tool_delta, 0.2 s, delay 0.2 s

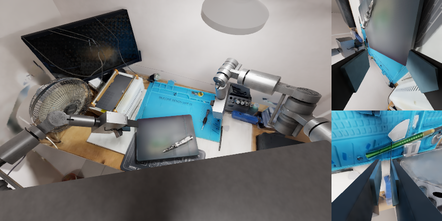R 293 720 416, 32 94 8, 33 -19 92, 12. L -158 657 296, 73 66 20, -67 74 3, 58. Base. Head -9 60. Camera 769, 0 87 50, 100 0 0

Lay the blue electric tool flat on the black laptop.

R499503503500499500500 L500500500500500500499 B500500500 E500499
